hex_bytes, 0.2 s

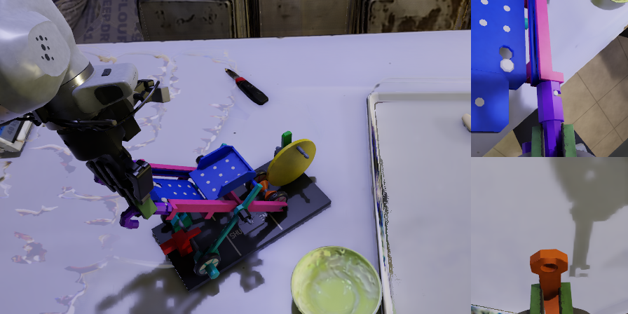R 488 759 449, -44 87 -23, 49 2 -87, 13. L -188 573 379, 31 91 -28, 74 -41 -53, 15. Camera 846, -7 78 63, 100 9 0

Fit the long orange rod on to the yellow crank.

6007257A68C3823764FF27FE7FA7E27F48037F3AB8
